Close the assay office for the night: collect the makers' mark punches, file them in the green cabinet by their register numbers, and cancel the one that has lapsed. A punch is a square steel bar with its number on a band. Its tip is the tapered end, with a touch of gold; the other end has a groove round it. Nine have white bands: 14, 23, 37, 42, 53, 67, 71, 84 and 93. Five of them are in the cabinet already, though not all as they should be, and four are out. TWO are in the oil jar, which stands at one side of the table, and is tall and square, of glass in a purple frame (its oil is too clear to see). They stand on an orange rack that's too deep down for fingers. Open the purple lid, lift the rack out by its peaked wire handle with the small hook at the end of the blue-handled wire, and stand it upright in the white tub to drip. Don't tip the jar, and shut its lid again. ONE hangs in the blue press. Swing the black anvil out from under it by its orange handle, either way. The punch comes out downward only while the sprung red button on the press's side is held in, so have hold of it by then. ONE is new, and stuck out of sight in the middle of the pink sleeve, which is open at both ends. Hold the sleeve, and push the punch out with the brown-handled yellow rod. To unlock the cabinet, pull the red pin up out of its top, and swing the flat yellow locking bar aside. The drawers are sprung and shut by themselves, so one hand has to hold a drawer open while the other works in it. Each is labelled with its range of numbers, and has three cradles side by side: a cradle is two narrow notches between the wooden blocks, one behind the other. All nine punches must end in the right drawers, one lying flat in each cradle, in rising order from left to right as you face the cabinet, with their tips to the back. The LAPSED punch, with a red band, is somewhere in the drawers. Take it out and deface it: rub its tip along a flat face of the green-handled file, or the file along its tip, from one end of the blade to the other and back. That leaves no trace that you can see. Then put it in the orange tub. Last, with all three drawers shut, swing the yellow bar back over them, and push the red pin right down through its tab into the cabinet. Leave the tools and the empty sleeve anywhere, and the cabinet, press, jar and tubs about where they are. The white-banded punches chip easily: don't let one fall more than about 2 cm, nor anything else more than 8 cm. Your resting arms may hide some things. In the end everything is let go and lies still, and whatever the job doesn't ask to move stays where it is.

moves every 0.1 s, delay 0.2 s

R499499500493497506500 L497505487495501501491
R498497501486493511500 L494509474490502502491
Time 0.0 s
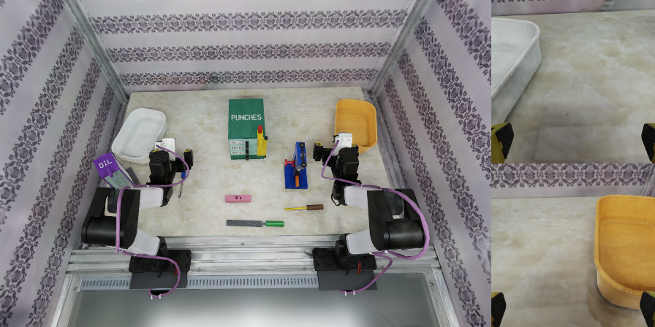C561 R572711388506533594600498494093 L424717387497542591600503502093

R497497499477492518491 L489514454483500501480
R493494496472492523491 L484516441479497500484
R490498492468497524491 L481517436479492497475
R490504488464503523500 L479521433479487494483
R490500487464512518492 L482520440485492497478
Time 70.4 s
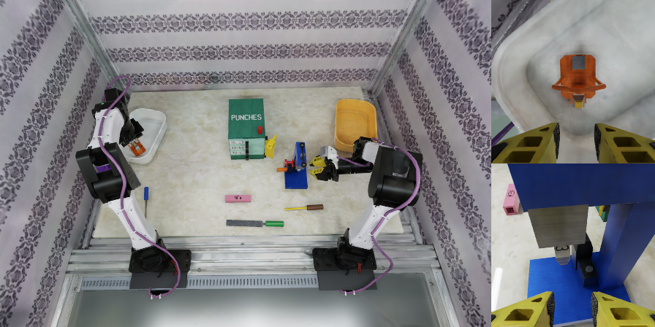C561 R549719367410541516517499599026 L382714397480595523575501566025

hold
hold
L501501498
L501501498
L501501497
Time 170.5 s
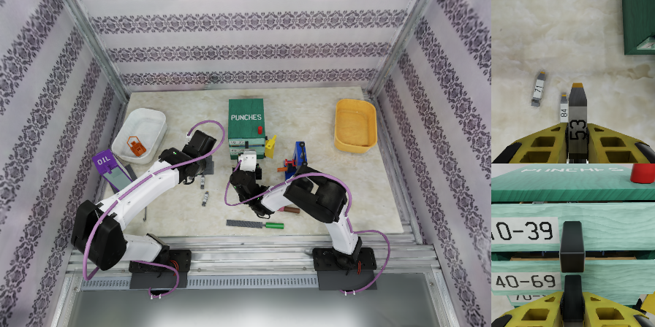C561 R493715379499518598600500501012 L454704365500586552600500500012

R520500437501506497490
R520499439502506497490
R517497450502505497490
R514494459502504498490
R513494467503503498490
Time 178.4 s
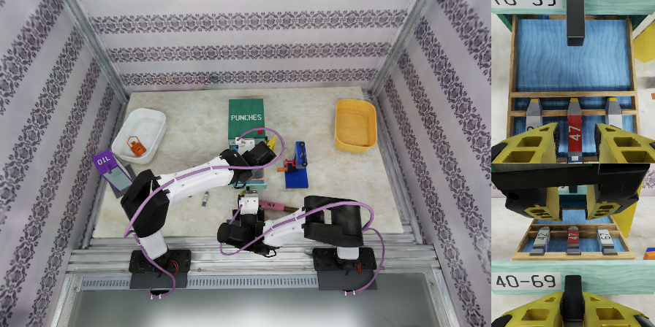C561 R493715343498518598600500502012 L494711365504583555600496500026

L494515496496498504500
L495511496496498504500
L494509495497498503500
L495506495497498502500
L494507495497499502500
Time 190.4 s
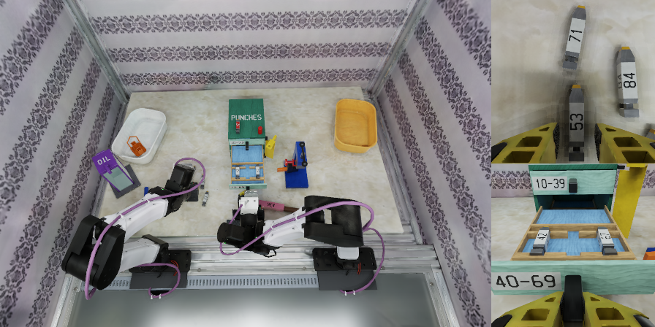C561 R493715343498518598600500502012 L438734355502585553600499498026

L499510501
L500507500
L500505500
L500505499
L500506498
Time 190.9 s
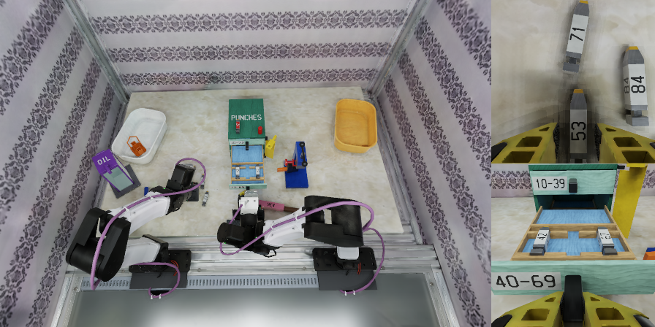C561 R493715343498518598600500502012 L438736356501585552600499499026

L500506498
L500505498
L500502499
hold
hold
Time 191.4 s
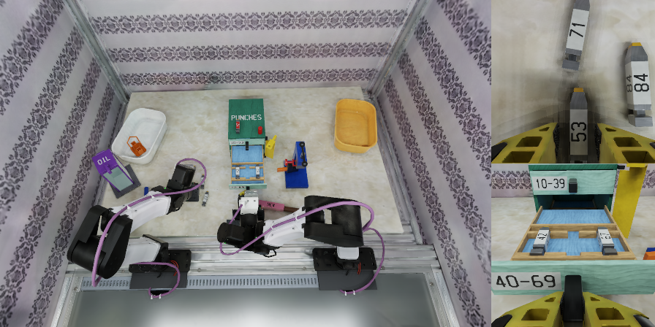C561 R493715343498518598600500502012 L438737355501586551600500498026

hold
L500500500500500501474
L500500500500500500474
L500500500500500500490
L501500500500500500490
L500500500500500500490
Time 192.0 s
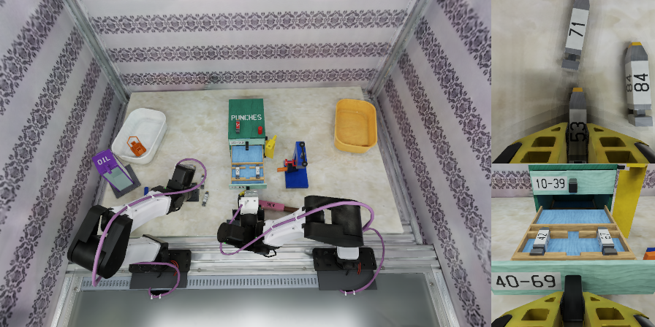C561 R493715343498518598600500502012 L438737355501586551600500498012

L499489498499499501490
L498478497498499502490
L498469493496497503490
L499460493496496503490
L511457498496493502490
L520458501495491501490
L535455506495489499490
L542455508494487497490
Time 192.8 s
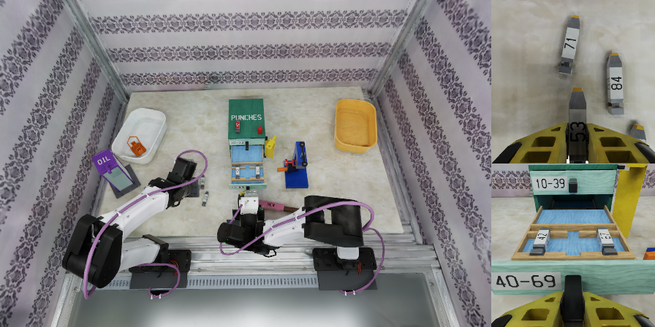C561 R493715343498518598600500502012 L441726355501588548600500499012

L548455507494487498490
L549456505495487499490
L550462496491490500490
L549468487487494501490
L548479477481497502490
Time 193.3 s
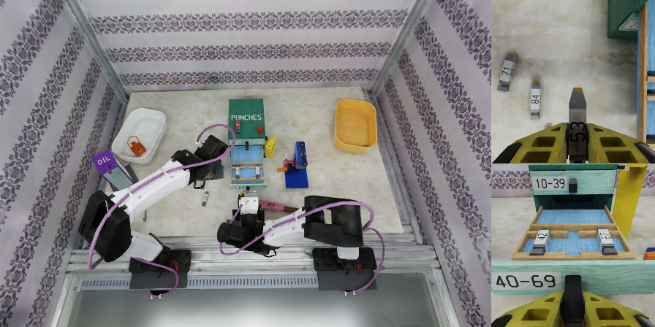C561 R493715343498518598600500502012 L465709362505589545600492505012

L548487468477501502490
L540500468477502504490
L531508472480502506490
L515515482486500507490
L506518491491499507490
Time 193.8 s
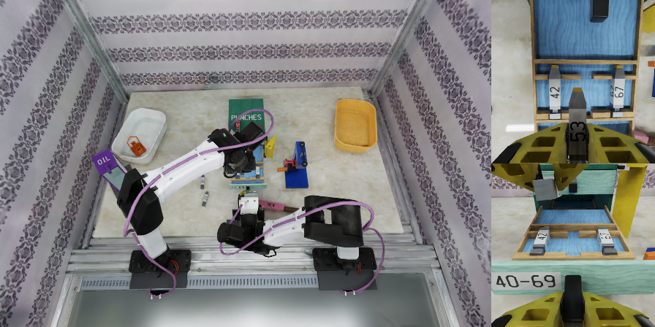C561 R493715343498518598600500502012 L490702359509595529599490503012

L499515495494499507490
L499512497496499506490
L499512499497500505490
L498513501498501505490
L498509501499500504490
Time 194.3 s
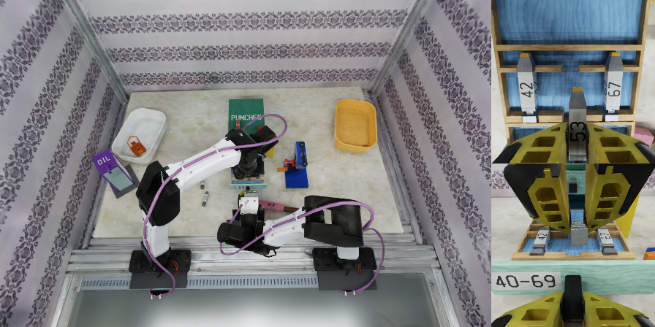C561 R493715343498518598600500502012 L494710357503598519600497502012

L497505500499500503490
L497502500
L497501499
L497501499
L496501498499500503490
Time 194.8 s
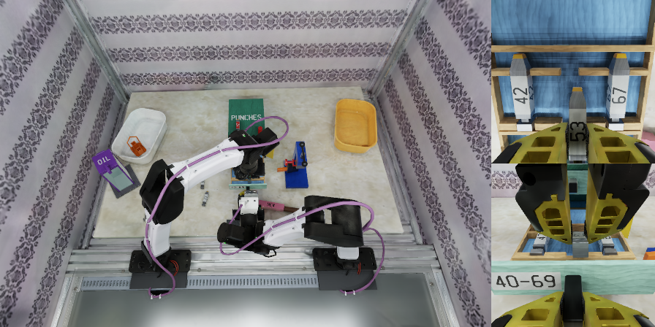C561 R493715343498518598600500502012 L494713358501598518600498502012

L496501499499500503490
L496501499
L497500500
L497498500
L497497500
L498497500
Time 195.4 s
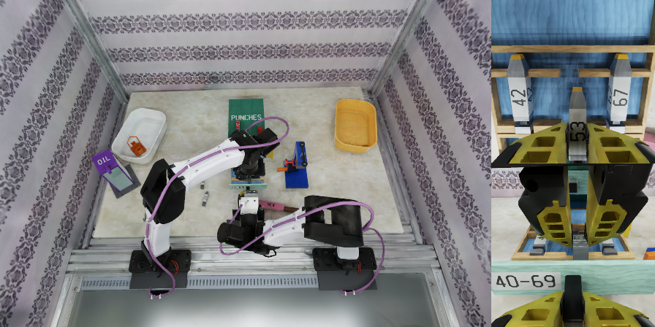C561 R493715343498518598600500502012 L494714358501598518600499502012

L498498500
L499498500
hold
hold
hold
hold
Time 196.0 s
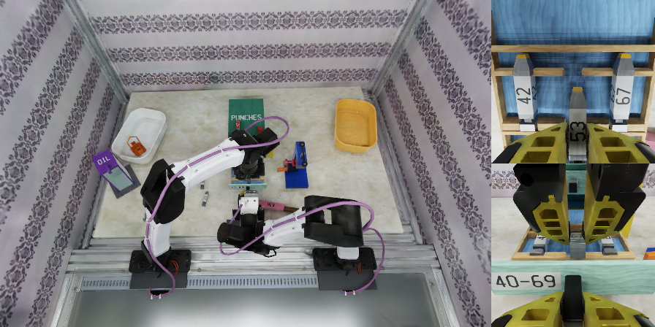C561 R493715343498518598600500502012 L494713358500598518600500502012

hold
L499502504
L498503508
L498505510501500499490
L499505511
L499504512
L500505512
L500505512501500498490
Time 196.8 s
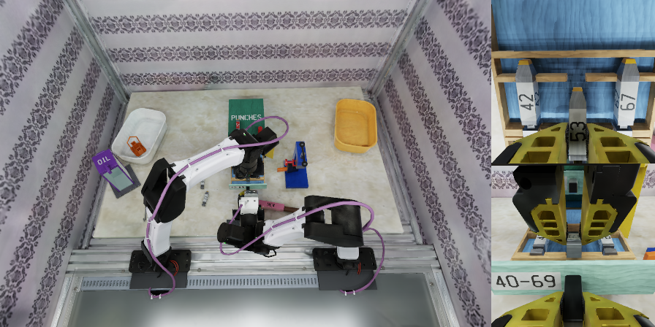C561 R493715343498518598600500502012 L493714359499599517600501501012

L501503513500500498490
L501502514
L501502515
L501501514
L500500514
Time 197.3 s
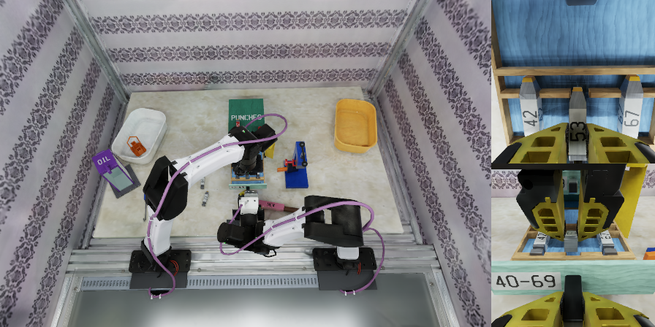C561 R493715343498518598600500502012 L493715362499599517600501500012

L500501511
L500501507
L502500508507498498490
L504500508512498498490
L504500509517498498490
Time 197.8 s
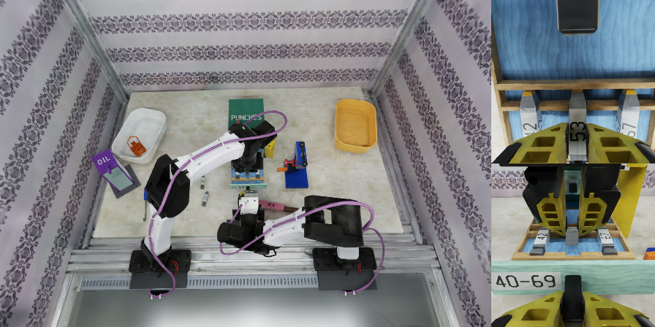C561 R493715343498518598600500502012 L493714364499599516600501500012

L503500512522497497490
L502499512522496497490
L502499511522495496490
L501501506518496497490
L499503502514497497490
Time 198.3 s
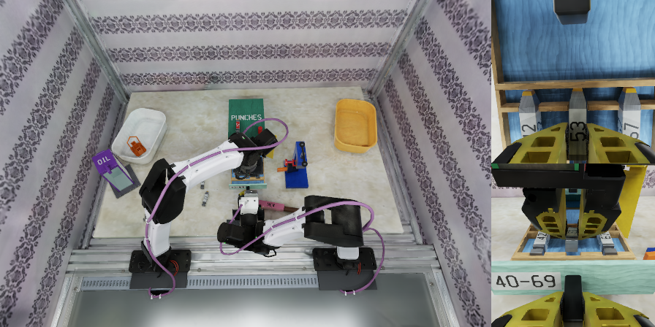C561 R493715343498518598600500502012 L493715363498595531600503498012

L498503502509497497490
L498502502506497498490
L498502502504497498490
L498502502504497498490
L498502502504497498490
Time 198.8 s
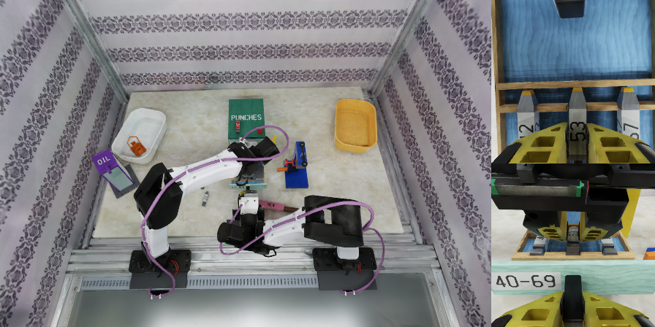C561 R493715343498518598600500502012 L493716363498591541600503499012

L498502502503497498490
L498502502502497498490
hold
hold
hold
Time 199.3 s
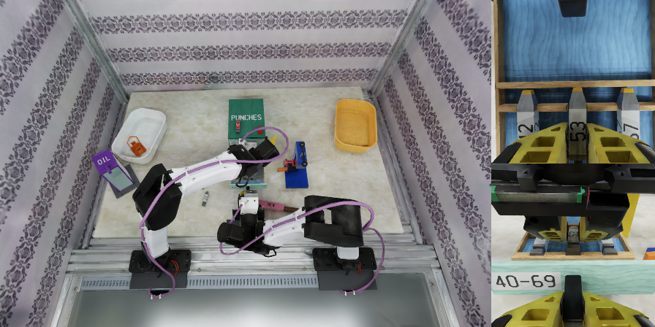C561 R493715343498518598600500502012 L493716363498590544600502500012

hold
L499496498
L498491496
L498491496499500500514
L497491497499500500509
L497491498500500500507
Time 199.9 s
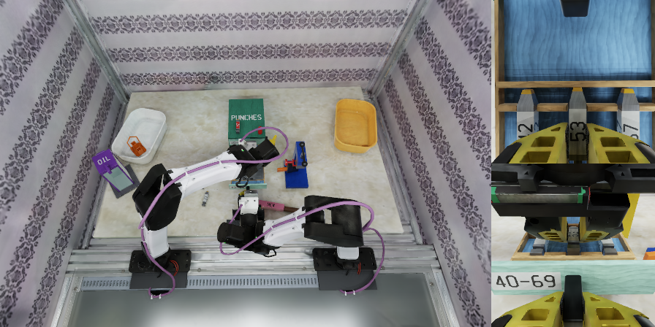C561 R493715343498518598600500502012 L493716363498590544600501501012

L499491498
L499491498
L499491498
L499491498
L499486497
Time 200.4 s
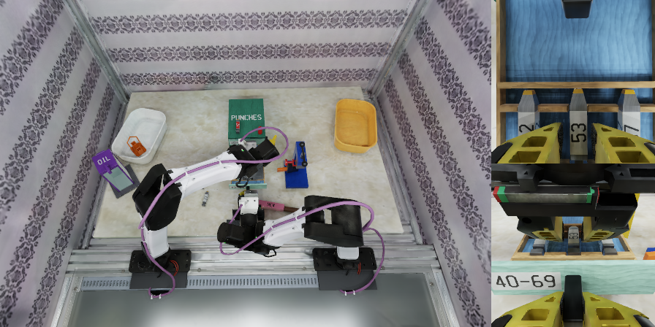C561 R493715343498518598600500502012 L493716364498590544600502501021

L499482497500500499500
L498477496499500500500
L496473495498500502500
L492474499502500500500
L487476503507500499500
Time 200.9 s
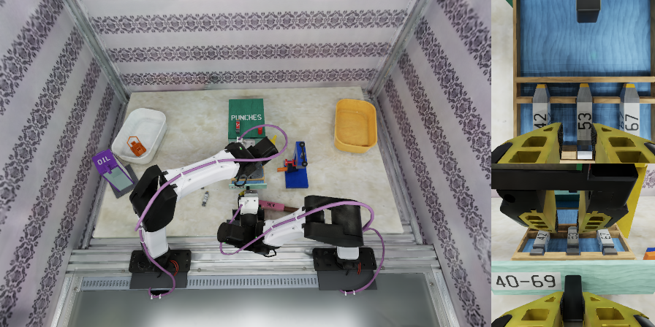C561 R493715343498518598600500502012 L491711363497590543600503501021

L477480507514497494500
L470485509520494491500
L461497510516487483505
L460501513513480475505
L459514507501485472506
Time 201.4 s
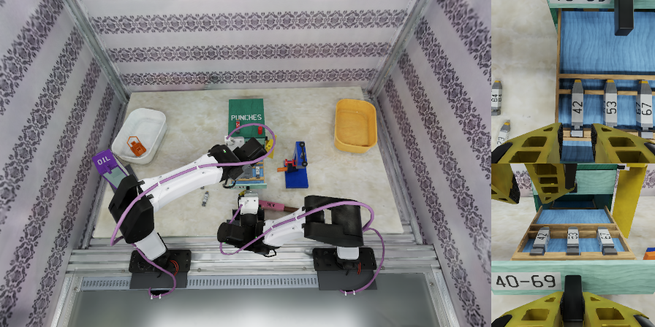C561 R493715343498518598600500502012 L482704360499586552600498505021

L460526498491493471500
L463539493491509489500
L466546491496523508500
L478548497502529520500
L483545505506527525500
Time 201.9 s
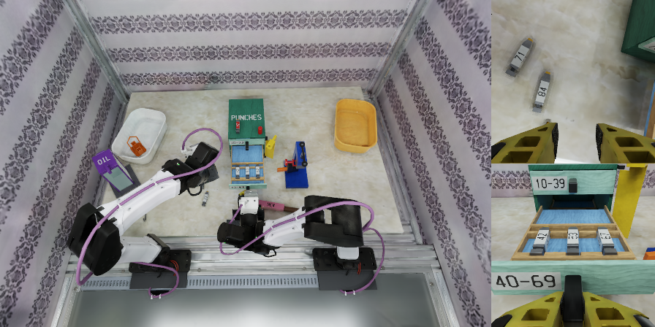C561 R493715343498518598600500502012 L456713359504587550595481525028

L492532512507516515500
L498523514505506506500
L503514513504502500500
L503508511504501499500
L503507508503501499500
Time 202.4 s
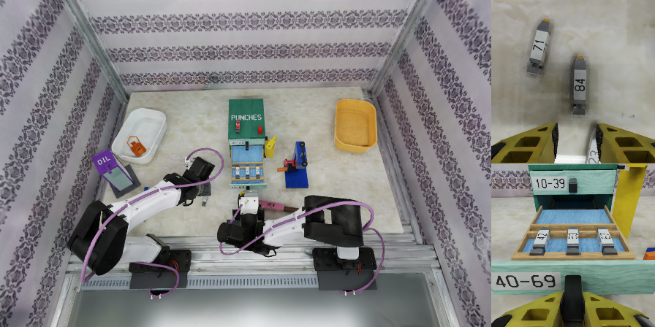C561 R493715343498518598600500502012 L449727355497587549600501504028

L502507507
L502507506
L502508505
L502507504
L501504503
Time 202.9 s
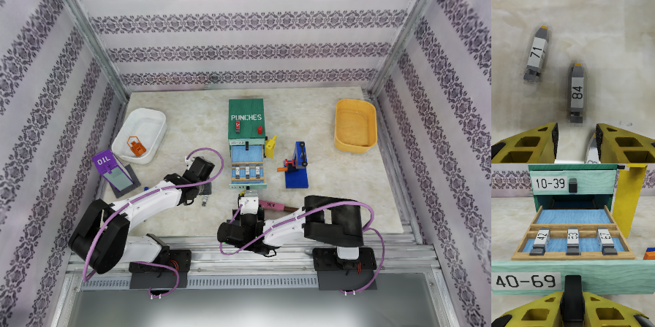C561 R493715343498518598600500502012 L449727357498586550600500504028

L501500503
L501499502
hold
hold
hold
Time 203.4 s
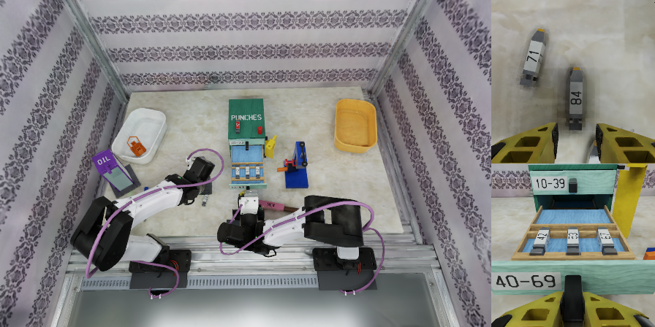C561 R493715343498518598600500502012 L449729358498586552600500503028

R499506511499499499490
R498512521498498499490
R493506535500496501490
R487500544501493503490
R485498553502493503490
R484496557502492503490
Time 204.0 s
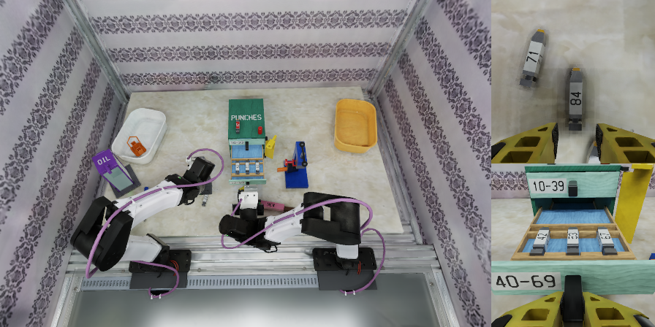C561 R493715349499518598600500501012 L449728358498586552600500503028

R485498556502492502490
R487501555501492500490
R489503546500493500490
R491505538500494499490
R492506530499495499490
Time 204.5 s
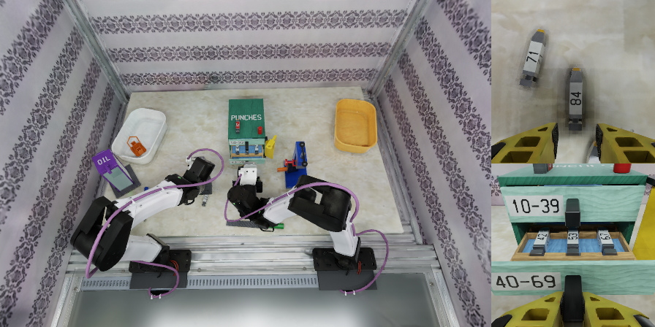C561 R493715370499517598600500501012 L449728358498586552600500503028

R493507526499495499490
R496504522499497500490
R499500520500499501490
R499501515
R499501512
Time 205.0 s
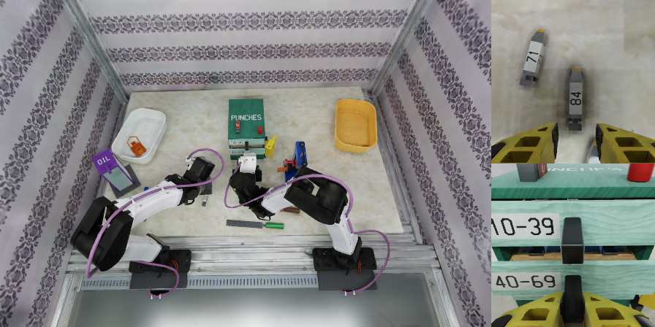C561 R492715379499518598600500501012 L449729358498586552600500503028

R499501510
R499501510
R499501510
R499501509
R499501508
R499501504
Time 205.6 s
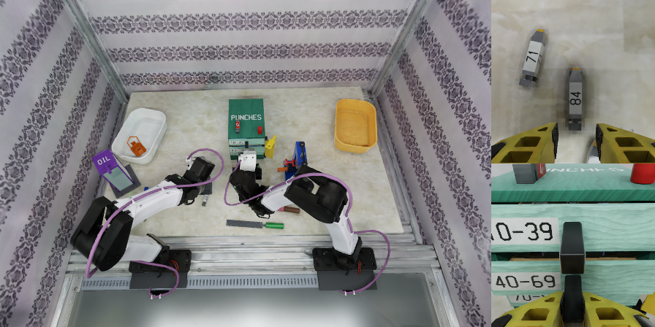C561 R492715381499518598600500501012 L450729358498586552600500503028

R499501502
hold
hold
hold
hold
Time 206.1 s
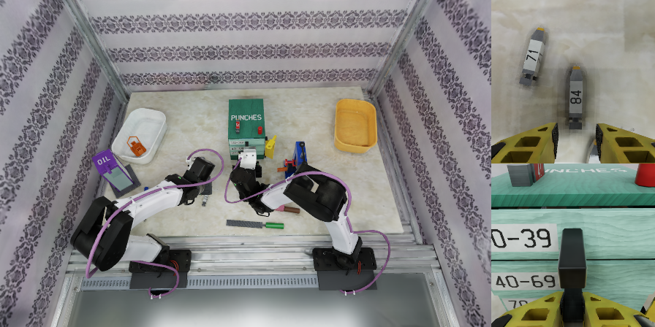C561 R493715383499518598600500501012 L449729358498586551600500503028

R499501499500499500521
R499501499500499500521
R499502499499500500517
R501509497497500497500
R501511497496500495500
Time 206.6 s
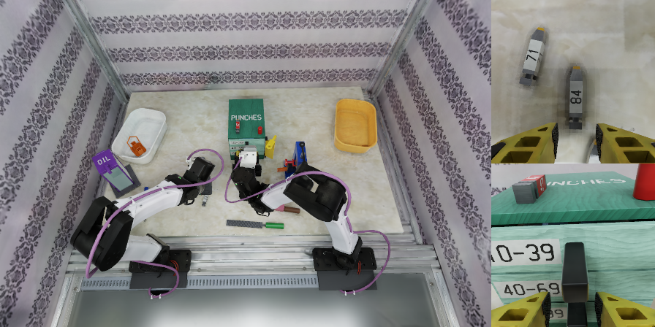C561 R492713384498515599600504501031 L449729358498586551600500503028

R502512497496500495500
R505524495496500495500
R507534494496500495500
R505539495496500496500
R503540497497500497500
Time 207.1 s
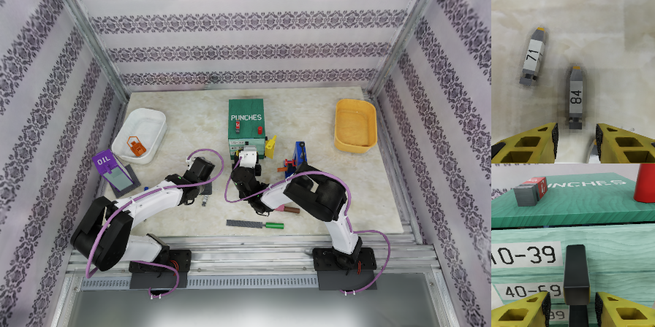C561 R492713384498515599600503501031 L449729358498586551600500503028

R502528497
R502516497
R502507497
R502506498
R503508498
